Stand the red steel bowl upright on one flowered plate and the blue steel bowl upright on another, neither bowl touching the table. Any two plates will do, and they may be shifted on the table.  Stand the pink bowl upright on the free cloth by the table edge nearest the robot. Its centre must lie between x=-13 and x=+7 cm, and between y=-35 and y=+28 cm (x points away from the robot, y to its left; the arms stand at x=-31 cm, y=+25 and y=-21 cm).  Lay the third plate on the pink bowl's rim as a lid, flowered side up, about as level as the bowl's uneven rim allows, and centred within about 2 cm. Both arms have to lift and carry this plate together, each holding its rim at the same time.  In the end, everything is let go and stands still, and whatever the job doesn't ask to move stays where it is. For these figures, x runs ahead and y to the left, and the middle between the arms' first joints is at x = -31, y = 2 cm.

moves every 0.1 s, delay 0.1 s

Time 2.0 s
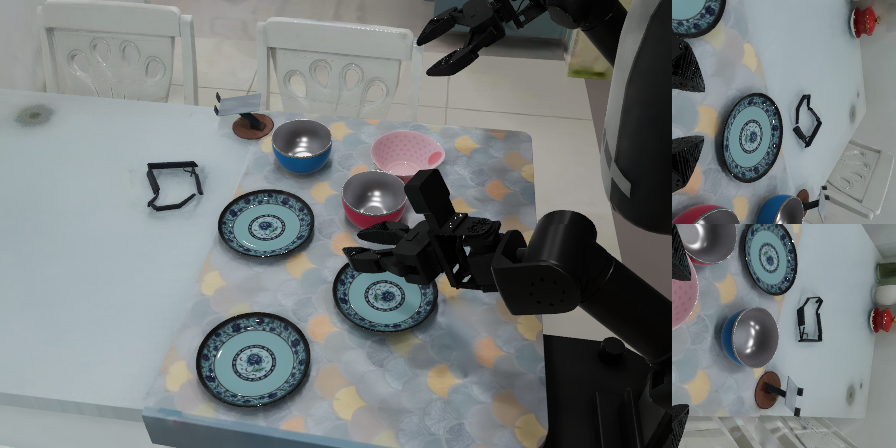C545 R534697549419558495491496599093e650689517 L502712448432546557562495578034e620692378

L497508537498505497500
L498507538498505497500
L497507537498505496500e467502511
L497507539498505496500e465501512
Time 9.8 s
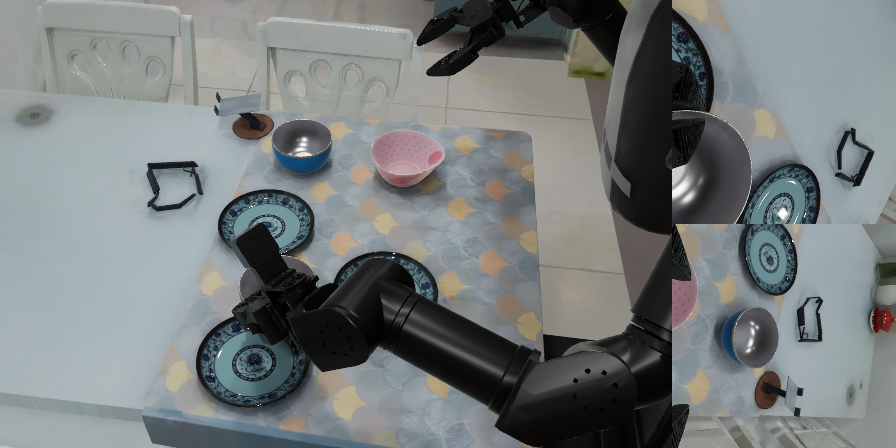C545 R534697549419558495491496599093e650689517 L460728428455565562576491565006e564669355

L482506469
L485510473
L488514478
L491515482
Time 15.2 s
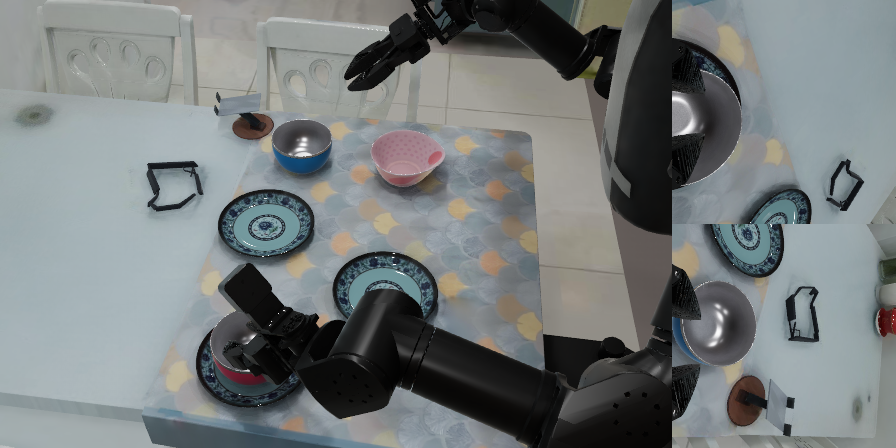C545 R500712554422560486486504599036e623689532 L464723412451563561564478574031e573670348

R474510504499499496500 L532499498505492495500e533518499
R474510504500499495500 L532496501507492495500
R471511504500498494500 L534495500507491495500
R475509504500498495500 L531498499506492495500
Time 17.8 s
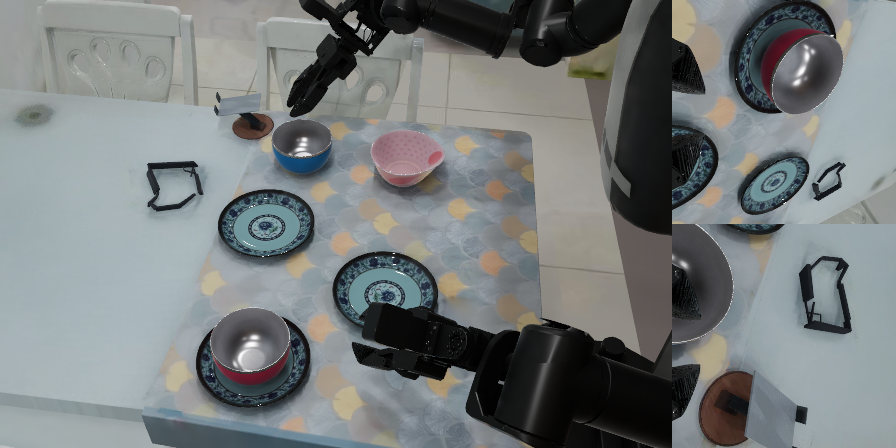C545 R473730557435574482482508598036e591676539 L504721411444559558528447580031e615685356

R502531496500501499492
R502530497500501499492
R502519498499500499493
R502508500499500499471
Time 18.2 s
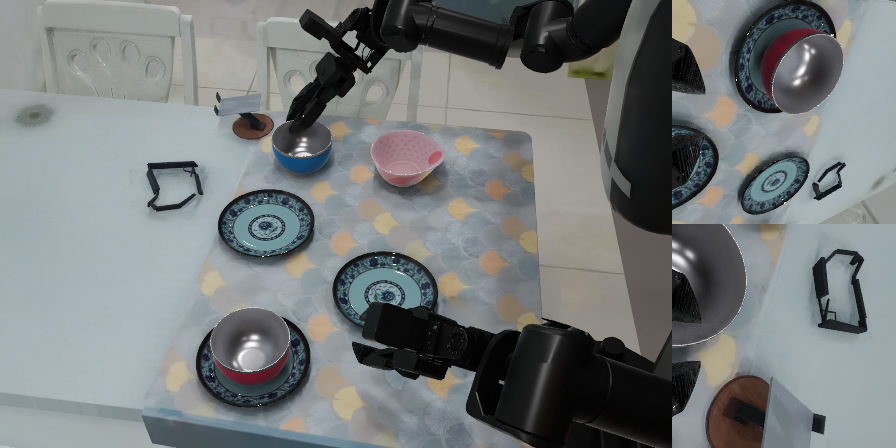C545 R473740556435574482482508598029e591678537 L504721411444559558528447580031e615685355

R500500501500500500473
R499498501500500500482
hold
hold
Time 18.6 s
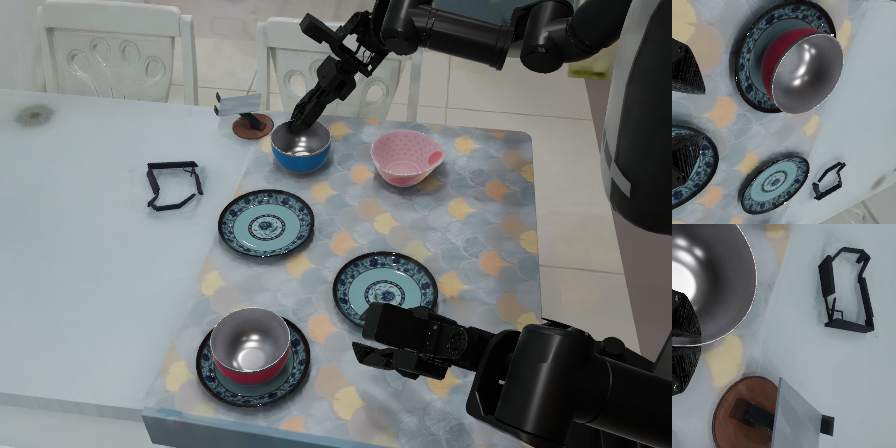C545 R474741556436575482483509598006e591678537 L504720411444559558528447580031e615685355

hold
R500494500
R500489500
R499481500
R499477501
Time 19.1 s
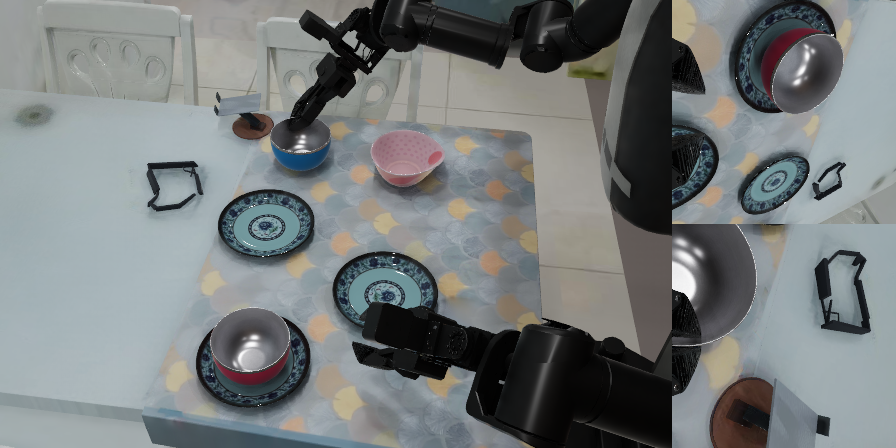C545 R474738556436575482483510598006e591677537 L504720411444559558528447580031e615685355

R498478501
R498482502
R499490501
R499496501
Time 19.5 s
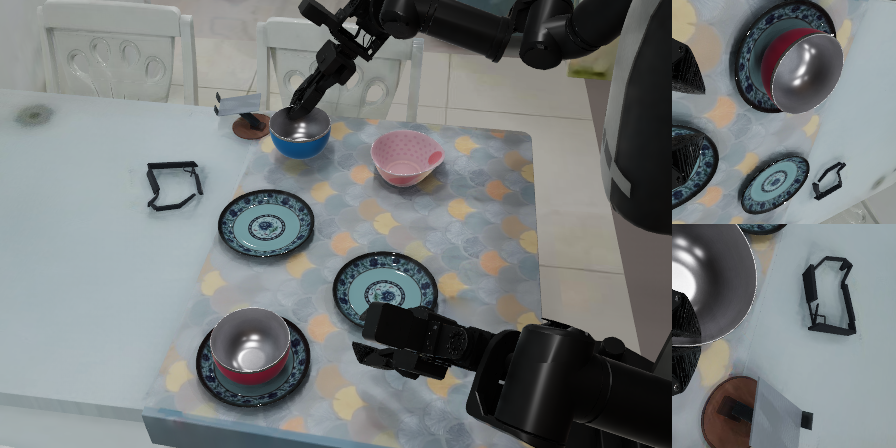C545 R474732556436575482483509598006e591677538 L504720411444559558528447580031e615685355

hold
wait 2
R497499491
R494499482501498500496
R490498470500497501496
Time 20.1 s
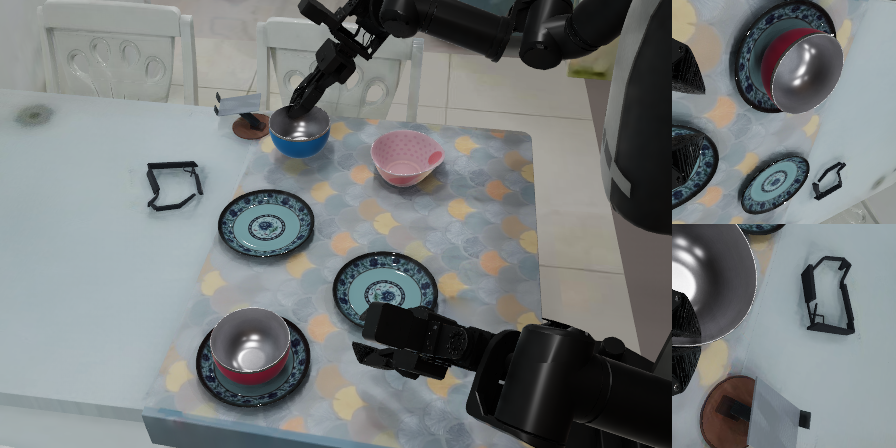C545 R473731555436575482482509598006e590677538 L504720411444559558528447580031e615685355

R488498465500497501496
R489498468500497500496
R488498468500496500496
R487498467500496500496
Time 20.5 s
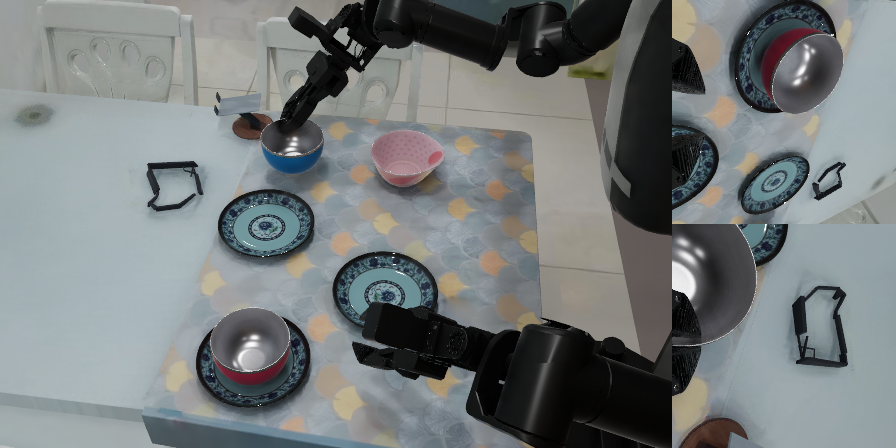C545 R469731542437575479478509597006e587678533 L504720411444559558528447580031e615685355

R489499467500497500496
R489498467500497500496
R488499465500496500496e491496495
R488498466500496501496e491495497
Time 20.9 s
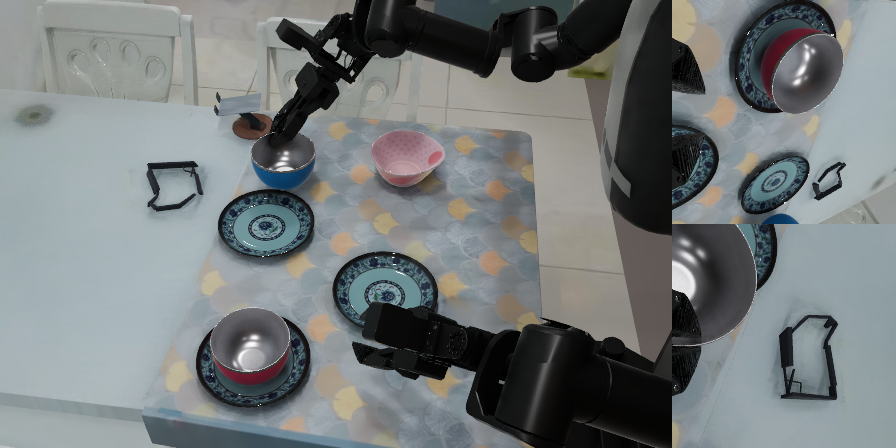C545 R464730527438575476473509596006e583677528 L504720411444559558528447580031e615685355

R490500468500496500496
R489501468500497500496
R488500466500497500496
R490505471500497500496
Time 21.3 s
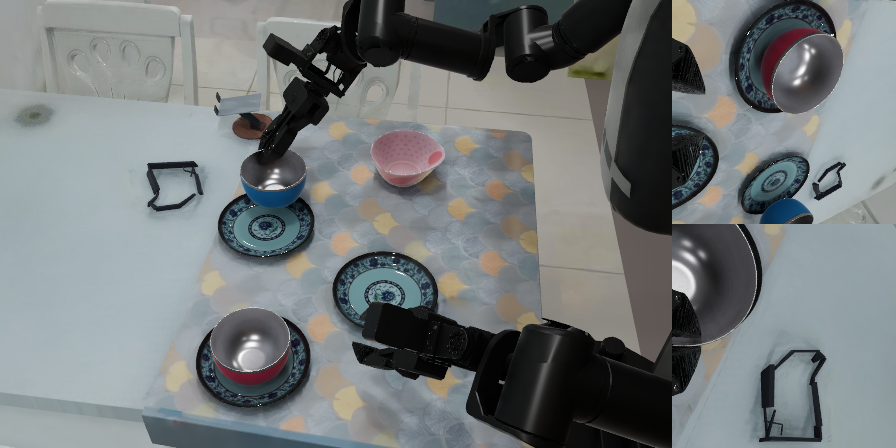C545 R460731517439575473469509595006e580675526 L504720411444559558528447580031e615685355

R492509478e493495497
R495511482500498500496e495496501
R496509487
R497507492
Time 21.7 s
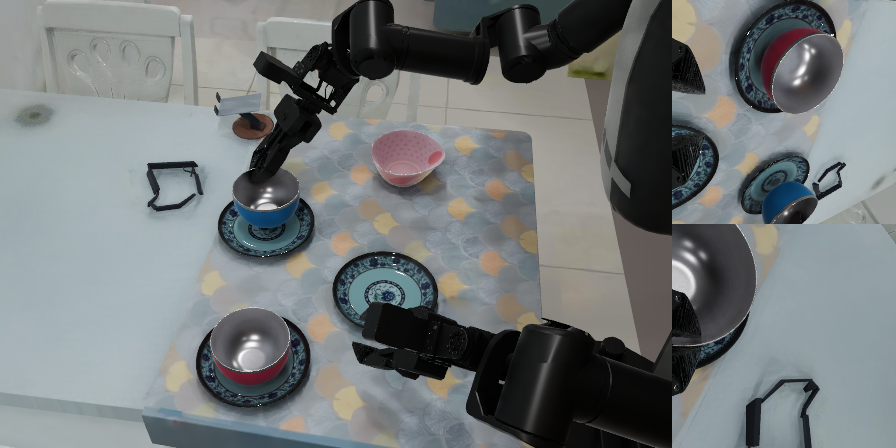C545 R457734508440574471466509594006e577674523 L504720411444559558528447580031e615685355

R498507494
R499507497e499497506
R500507499e499497508
R500507502
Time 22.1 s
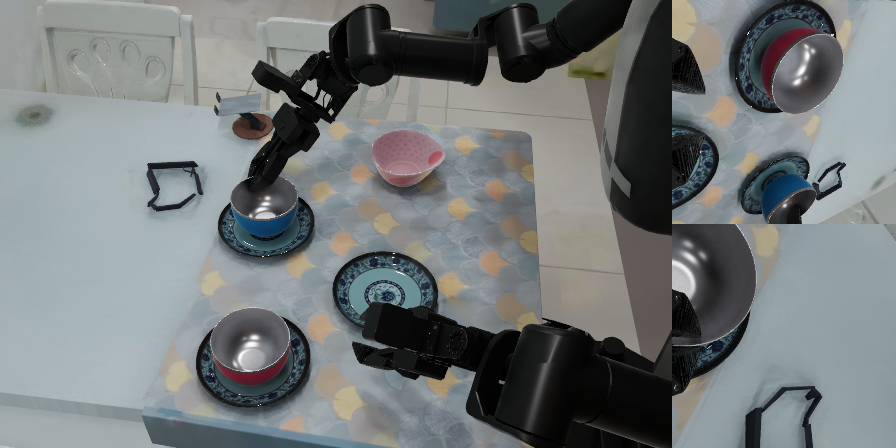C545 R457737506440574471466509594006e577673523 L504720411444559558528447580031e615685355

R500506501
R500506500
R500506500
R501505500e499497507
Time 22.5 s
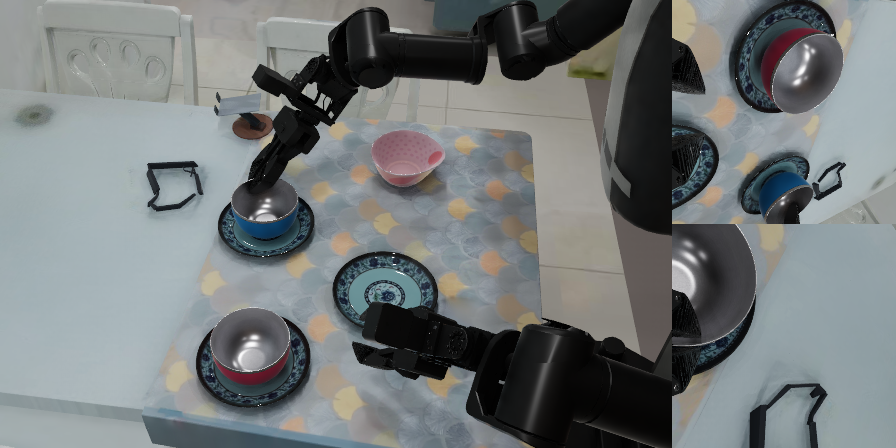C545 R457740507440575471466508594006e577673525 L504720411444559558528447580031e615685355

R500502499e499497507
R500500502
hold
hold
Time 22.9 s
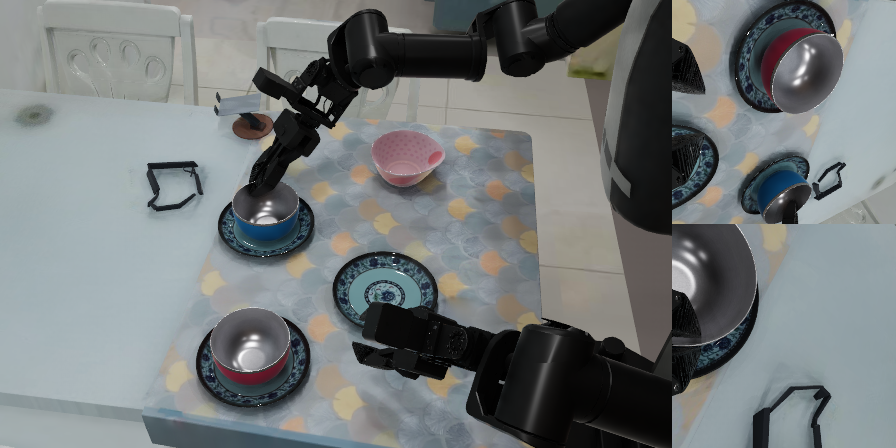C545 R457740506440575471466509594006e576672526 L504720411444559558528447580031e615685355

hold
R499500501500500500520
R500500500500500500520
R500500500500500500516
R500501500500500500507
hold
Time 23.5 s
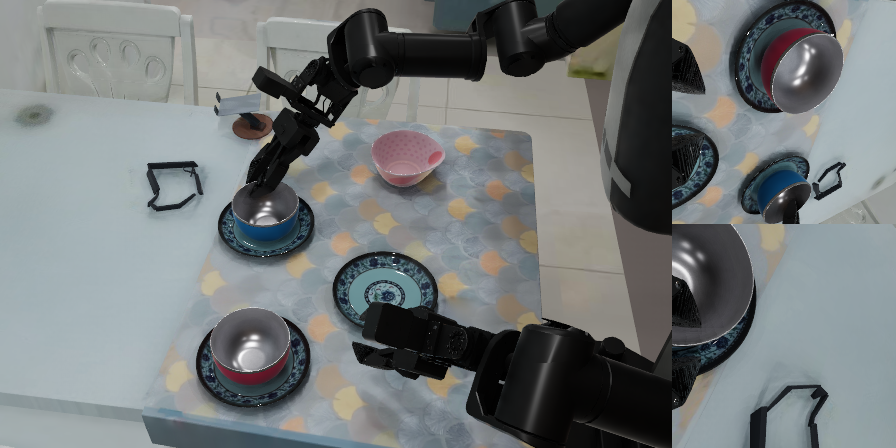C545 R457740506440574471466508594023e576672526 L504720411444559558528447580031e615685355

hold
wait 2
R501491501500500500508
R500480501500500500508
R504466506499500500507
